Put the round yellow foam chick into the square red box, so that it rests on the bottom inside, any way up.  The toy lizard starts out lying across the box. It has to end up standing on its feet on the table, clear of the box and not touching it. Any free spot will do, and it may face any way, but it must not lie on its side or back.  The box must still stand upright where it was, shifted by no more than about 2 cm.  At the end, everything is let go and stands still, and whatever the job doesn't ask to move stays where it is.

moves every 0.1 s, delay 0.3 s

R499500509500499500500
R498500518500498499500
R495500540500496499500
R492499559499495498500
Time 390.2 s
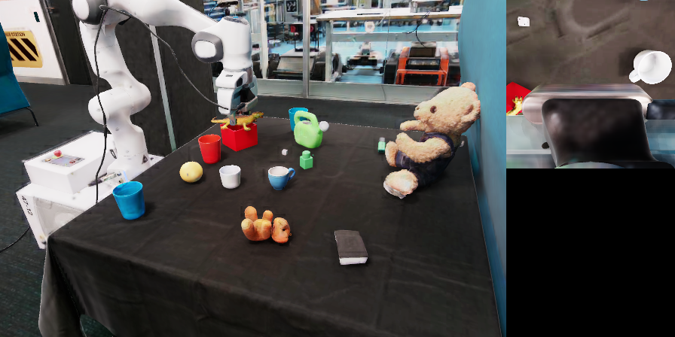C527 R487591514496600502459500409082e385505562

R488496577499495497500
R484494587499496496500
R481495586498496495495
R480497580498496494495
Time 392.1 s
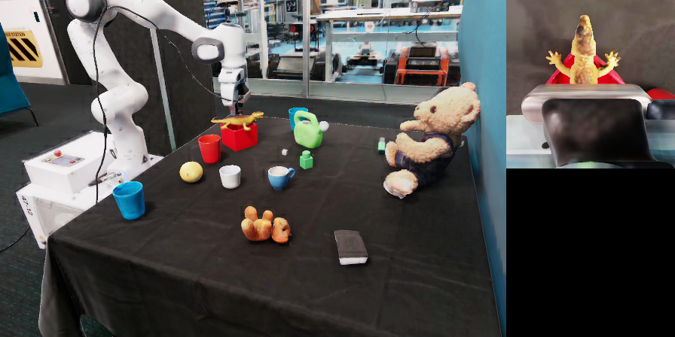C527 R482599560498600499474499403078e372504571

R497498502
R498499501
hold
hold
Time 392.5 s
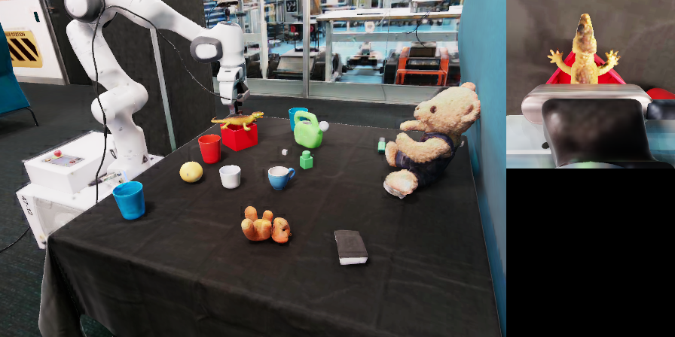C527 R481598560499600499474499403078e370505572

hold
R499504503
R499508505
R499518506
R499526507
R500531505
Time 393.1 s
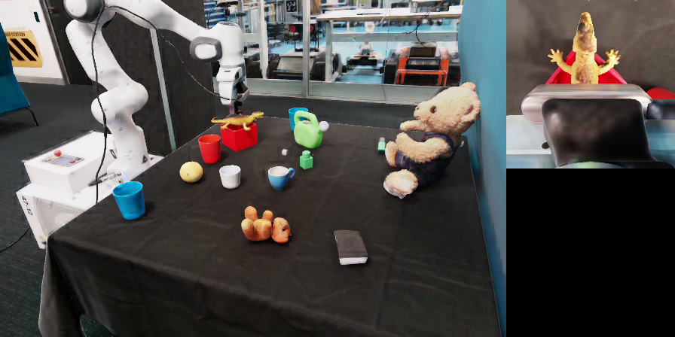C527 R481599561500600499474499403078e370505572

R501534504
R504531502
R506529502
R507522502
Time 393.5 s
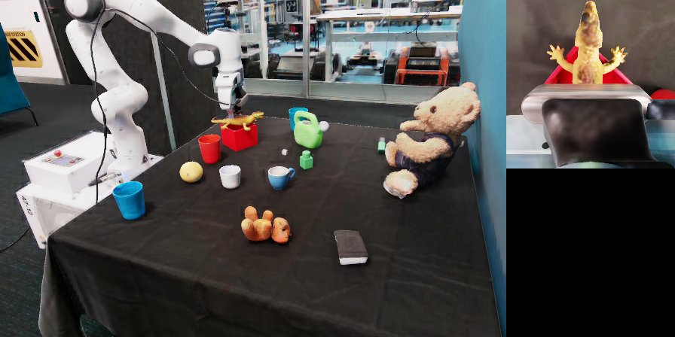C527 R479605562501600499475499403078e371505572

R508518502
R508512502
R507509502
R507507502501501502494
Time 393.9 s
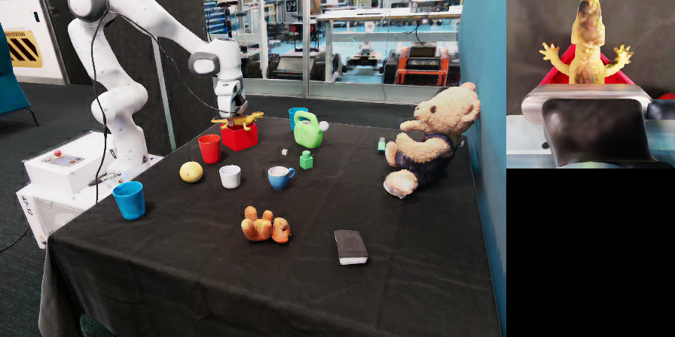C527 R479611562501600499475500403078e373504571

R507507502501501502494
R507507502501501502488
R507507502501501502488
R507507502501501502488
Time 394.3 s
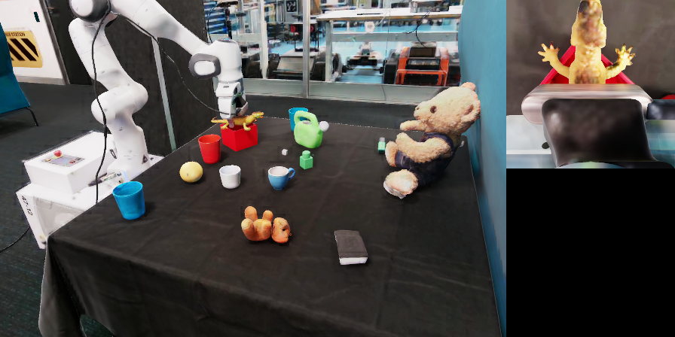C527 R479611562501600499475500403072e374504571

R507507502501501502488
R507506502501501501488
R507504501501501501488
R506501501500501501488
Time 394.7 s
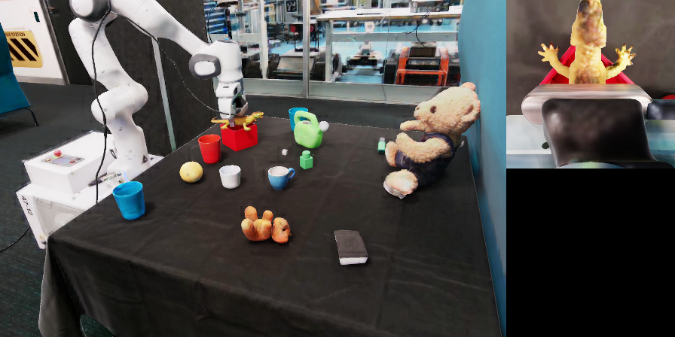C527 R479612562501600500475500403054e375504571

R505499501500501500488
R504498501500501500488
R503498500500501500488
R503498500500501500488
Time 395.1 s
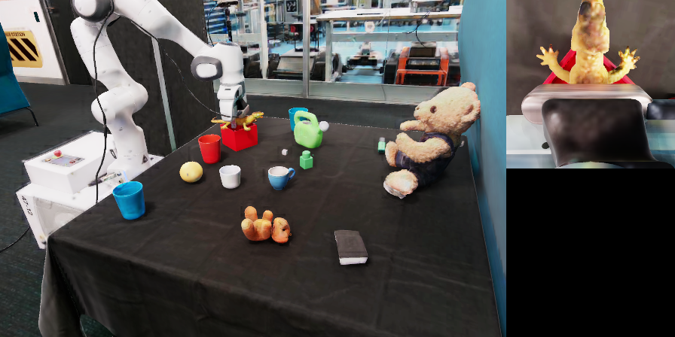C527 R480614562500600500475500403036e377504570

R503498500500500500488
R503498500500500500488
R503498500500500500494
R503498500500500500494
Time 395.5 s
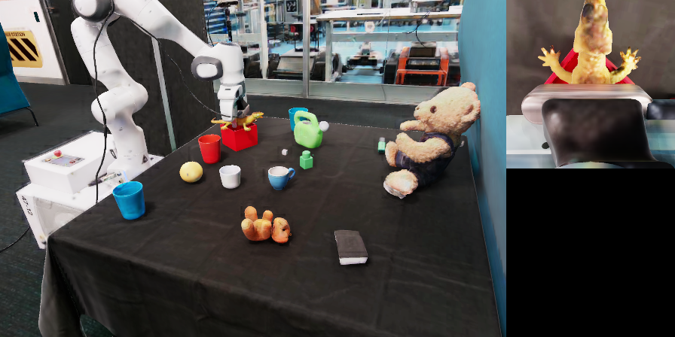C527 R480613562500600500475500403029e377504570

R503498500500500500494
R503498500500500500504
R502498500
R501499500
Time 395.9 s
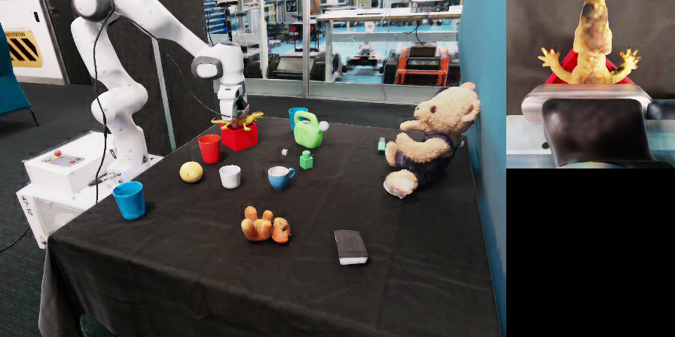C527 R480613562500600500475500403029e377504570

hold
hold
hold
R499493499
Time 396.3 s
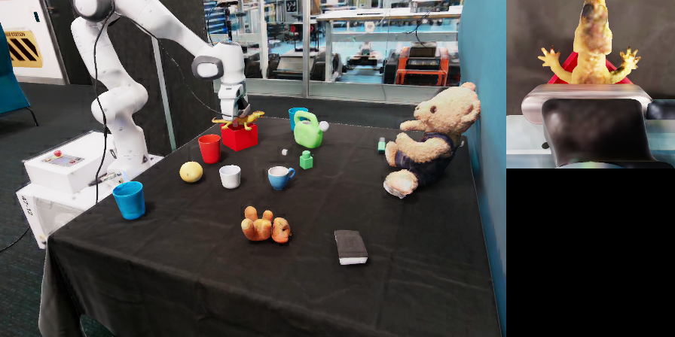C527 R481613562500600500475500403029e377504570

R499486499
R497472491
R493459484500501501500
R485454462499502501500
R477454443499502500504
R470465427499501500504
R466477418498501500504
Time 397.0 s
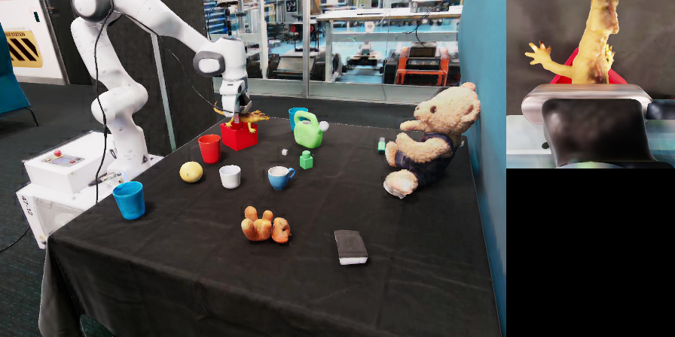C527 R483606560499600501473501404026e375504570

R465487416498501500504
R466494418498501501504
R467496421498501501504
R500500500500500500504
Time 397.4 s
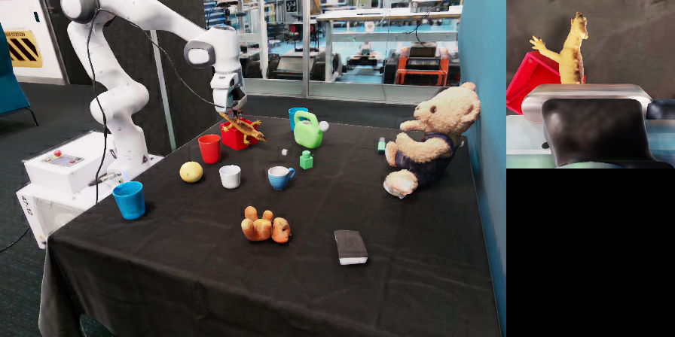C527 R477598538501600502469502405018e370504570

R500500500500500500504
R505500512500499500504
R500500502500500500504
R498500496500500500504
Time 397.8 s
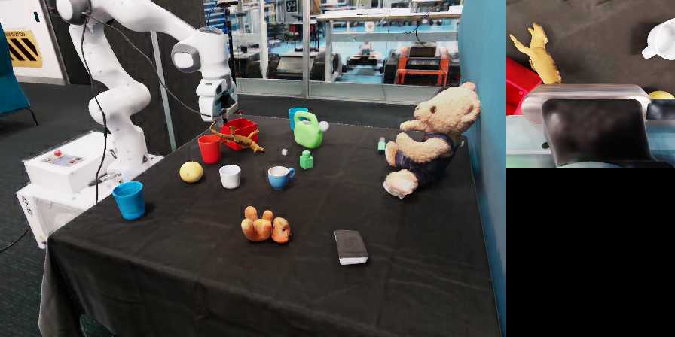C527 R473598525501600502466502406009e370504569

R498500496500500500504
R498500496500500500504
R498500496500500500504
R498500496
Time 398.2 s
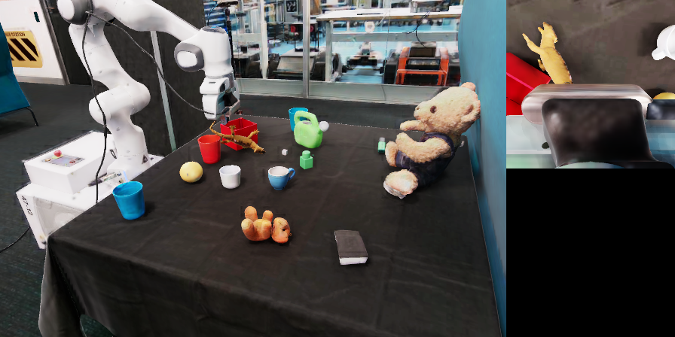C527 R474598527501600502467502406001e370504569

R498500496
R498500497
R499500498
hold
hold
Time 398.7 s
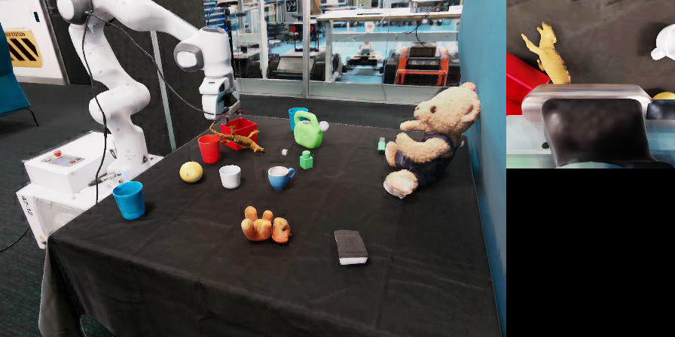C527 R473598526501600502466502406000e370504569

hold
hold
hold
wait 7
R503502500505497500514
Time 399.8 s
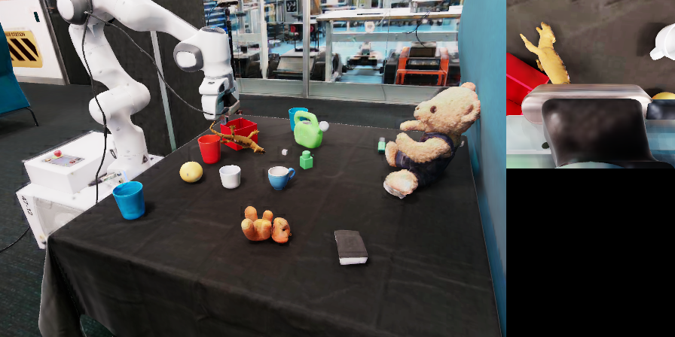C527 R473598526501600502467502406000e370504569

R506504500510494499511
R513507500517491499533
R520510501522489500527
R527512502526487502530
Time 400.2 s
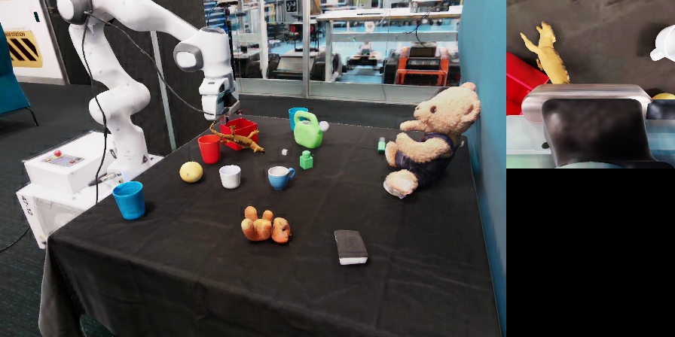C527 R473598526502600504470504405011e371504568

R533515503528485503518
R535518505529484504508
R535520506529484505500
R531523510527485506500
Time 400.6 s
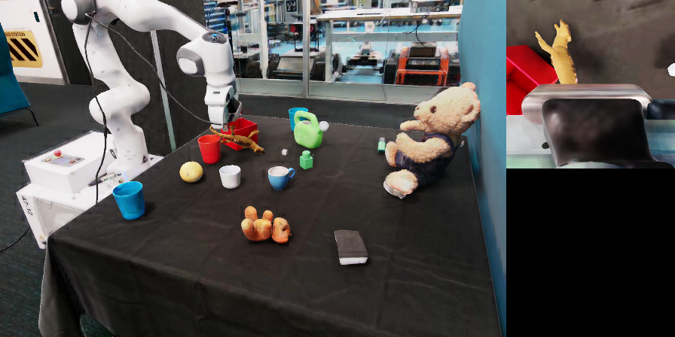C527 R477601525501596527482526405053e380505562

R526524513526486507500
R518523517521488506500
R510520519518490505500
R505515519512494503500
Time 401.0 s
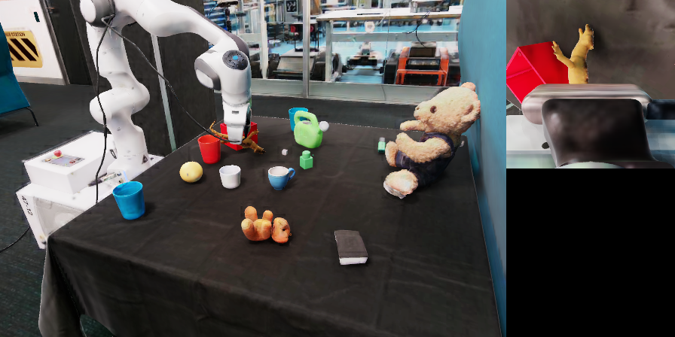C527 R485608527490585551495551414053e397508554

R502509518507497502500
R501503516504499501500
R501498515
R501496513
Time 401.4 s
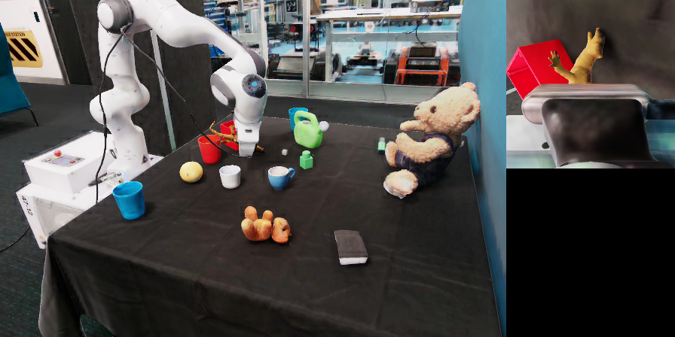C527 R487616530481577561499562421053e408512550

R500496512
R500496511
R500496511
R500496511
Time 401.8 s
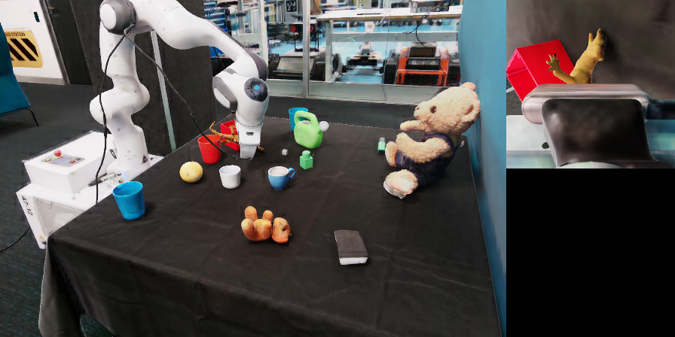C527 R487616531481577561499562421053e409513550

R500496511
R500496511
R499497509
R498497507
R497498503
R497498502
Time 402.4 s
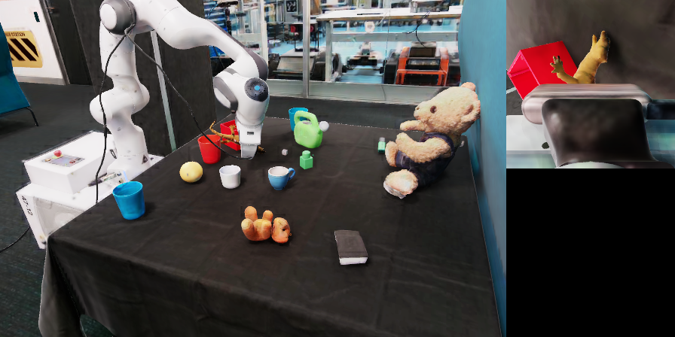C527 R487616533481576562500563422053e409513550

R496498501
R496498501
R496498501
R496498501
R496498501
R497498501
R497498501
R497497500
R498497500
R498497500
R497499502
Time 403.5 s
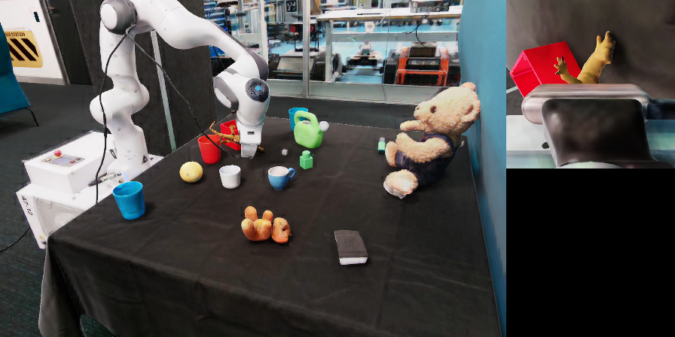C527 R487616534480576563499564423053e409513550

R497501504
R495506508
R495510511
R495513513
R497514513
R498513512498501498500
R498511510498500498500
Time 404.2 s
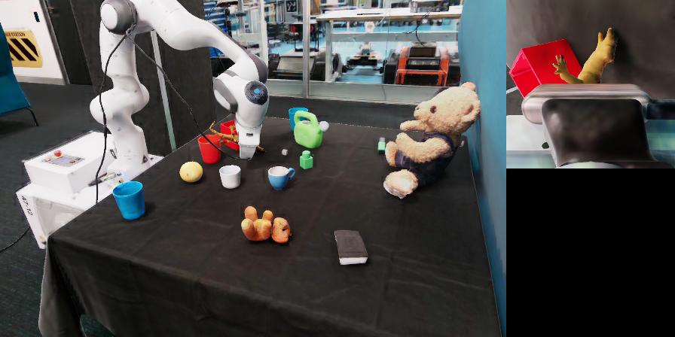C527 R486618536479574564498565424053e409513551

R499508507498500498500
R500505504498500497500
R501503502498500497500
R501502501498500497500
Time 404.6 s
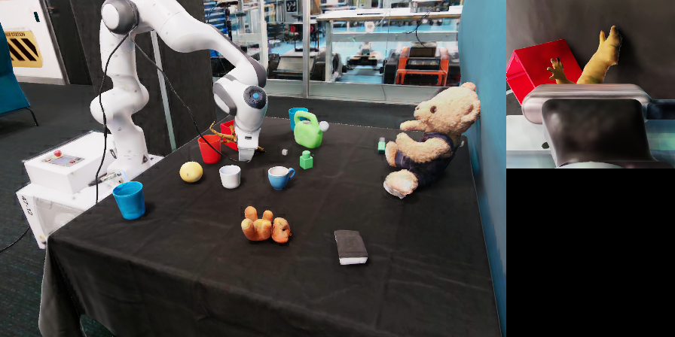C527 R484622539479574564498565424053e410513551

R501501501498500497500
R502501501498500497500
R502501501498500497500
R501500501498500498500
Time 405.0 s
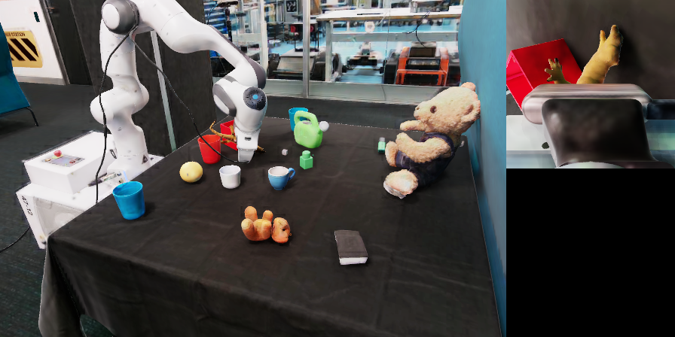C527 R484622540479574564498565424053e410513551

R501501501498500498492
R501501501498500498492
R501502502498500498485
R501502502498500498485
R501502502498500498485
R501502501498500497485
R501502500497500498485
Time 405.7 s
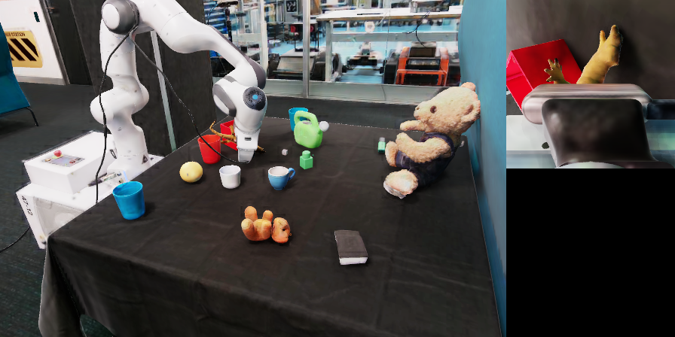C527 R484623540479574564498565424034e410513551

R501503500497500498485
R501503499498500498485
R501503499498500498492
R501503499498500498492
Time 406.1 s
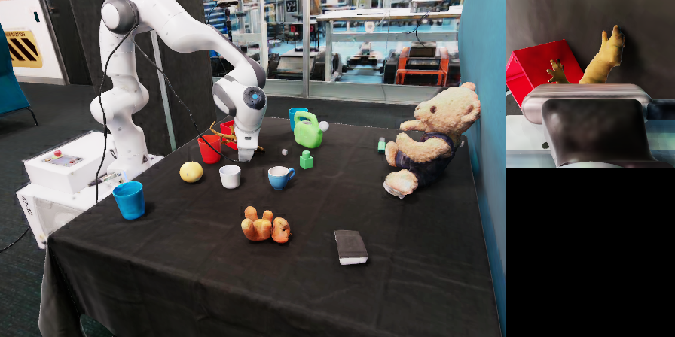C527 R484622540480574564498565424025e409513552

R501503499498500498492
R501503499
R501503499
R501503499
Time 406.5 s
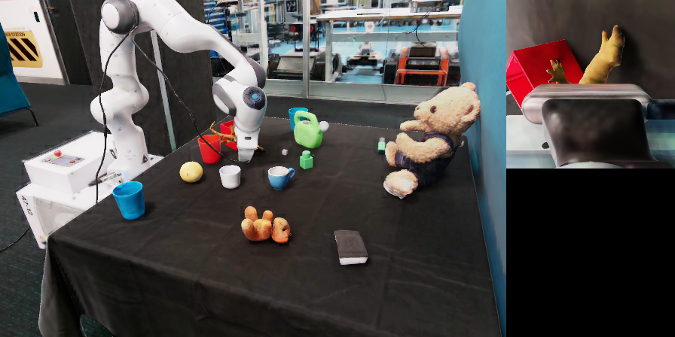C527 R484622540480574564498565424025e409513552

R501503499
R501503499
R501503499
R501503499
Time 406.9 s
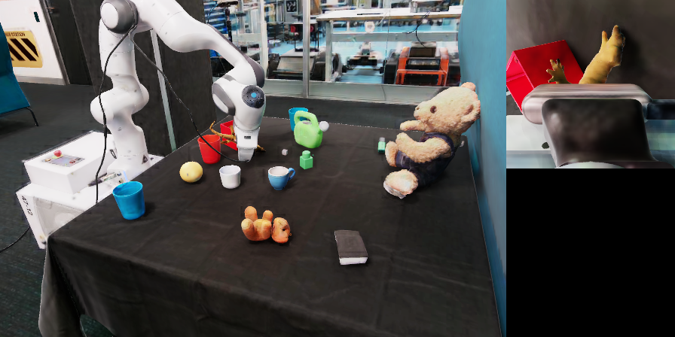C527 R484622540481575563499564423025e409512552

R501503499
R501502499
R501501499
R502498498
R503495498
R505491498
R506488497
R506487498
R505486498
R504486499
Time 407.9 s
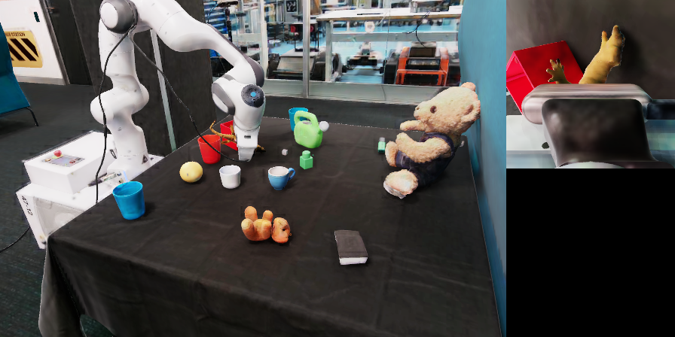C527 R485622540482576562500563423025e408512552

R504486499
R503487500
R503488500
R502488500
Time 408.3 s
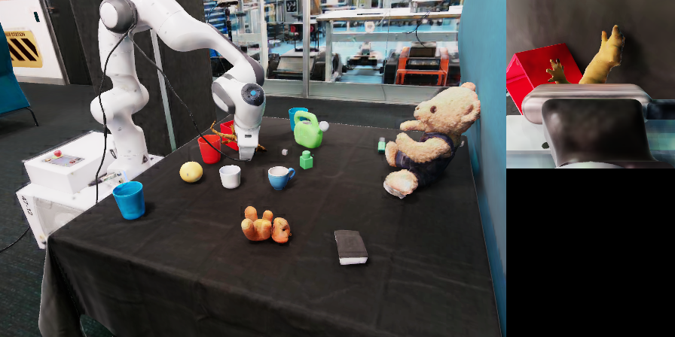C527 R486622540483577562500563422025e408512552

R502488500
R502488500
R502488500
R502488500
R502489500
R500491500
R499494500
R498497500
R498498500
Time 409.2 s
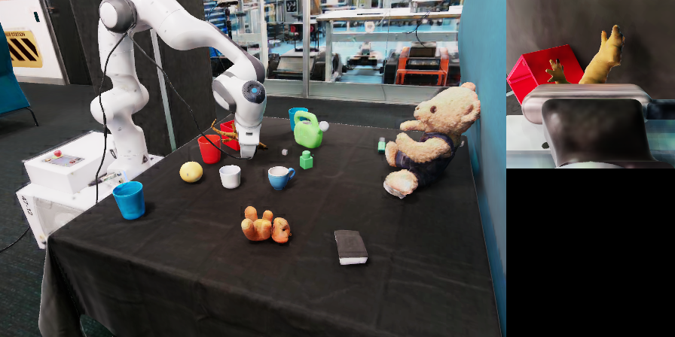C527 R487619540483576562501563423025e408512552

R498498499
R498498499
R498498499
R498498499
R498498499
R498499499
R498500498
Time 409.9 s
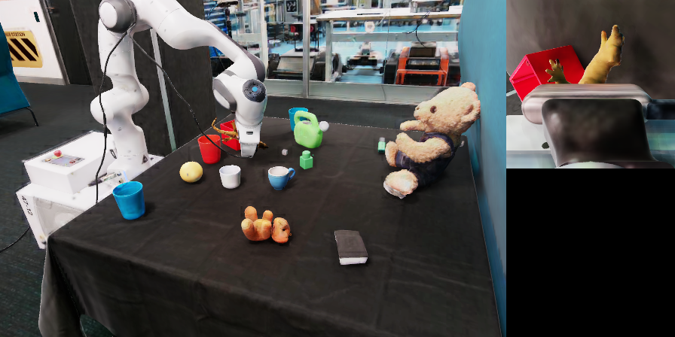C527 R487619540482576562500563423025e408512552

R498501498
R498501498
R500496497
R502491497
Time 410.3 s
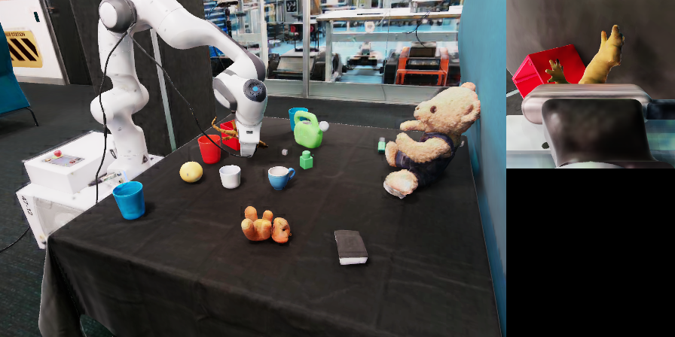C527 R487618540482576563499564423025e408512552

R507480496
R510470496
R514457493497501499490
R517447490495502498490
R513444477491505496490
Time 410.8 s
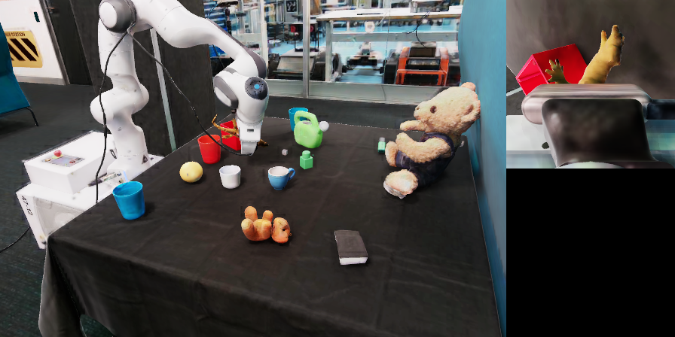C527 R488614540481575563499564423025e407511553

R507444465488508495490
R495457451485510494490
R485470441483512494490
R478486435481513493490
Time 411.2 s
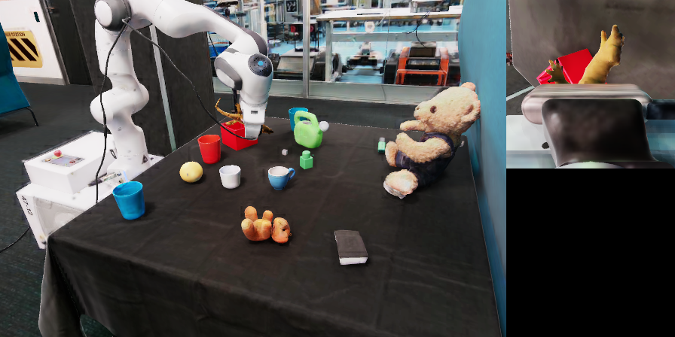C527 R493599535485581557497557418025e402509554

R475497434479514492490
R472505436477515493490
R470508439475515493490
R469507441474516494490
